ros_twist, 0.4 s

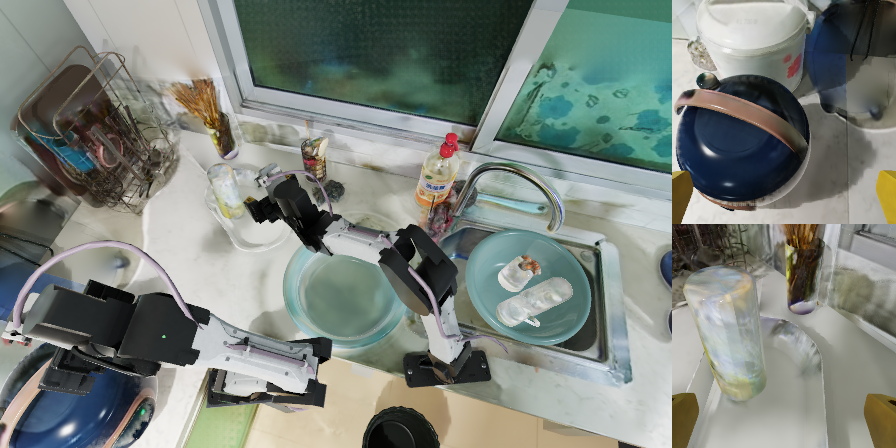R 432 174 180, 77 55 -34, 58 -82 -1, 83. L 41 420 395, 17 79 -60, 98 -21 0, 94. Camera -120 31 972, 49 -3 -87, -8 -100 -1

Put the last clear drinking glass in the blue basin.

right_twist: {linear: {x: 0.018, y: 0.065, z: 0.002}, angular: {x: 0.02, y: -0.02, z: 0.17}}
right_gripper: {position: 0.084}
left_twist: {linear: {x: 0.000, y: 0.000, z: 0.000}, angular: {x: 0.00, y: 0.00, z: 0.00}}
left_gripper: {position: 0.094}
